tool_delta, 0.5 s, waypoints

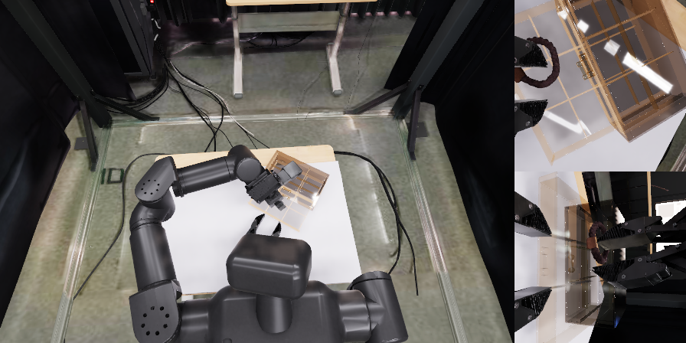R 50 1138 383, 47 21 86, 88 1 -48, 32. L 73 1076 433, 25 95 17, 57 0 -82, 6. Camera 1206, 0 89 46, 100 0 0

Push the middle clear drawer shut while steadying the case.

R499501500500500500468 L497496523501499498494
